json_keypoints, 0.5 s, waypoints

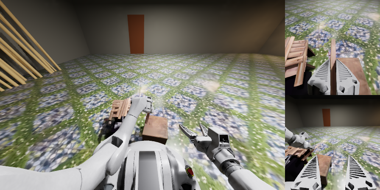R 334 -277 533, 92 -2 -40, -2 -100 0, 119. L 619 -43 370, 60 -13 -79, -22 -97 0, 23. Base. Camera 40 24 987, 81 0 -59, 0 -100 0
{"right": {"points": [223.9, -274.6, 581.2, 335.3, -207.2, 533.2, 332.7, -346.2, 533.4]}, "left": {"points": [547.3, -26.6, 464.8, 614.3, -63.7, 370.0, 623.9, -22.0, 370.1]}, "base": [0.0, 0.0, 0.000]}

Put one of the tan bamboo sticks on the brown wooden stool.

{"right": {"points": [224.0, -274.6, 581.1, 335.3, -207.3, 533.1, 332.7, -346.1, 533.3]}, "left": {"points": [482.5, -117.9, 415.2, 548.4, -155.5, 321.0, 557.9, -125.6, 320.8]}}
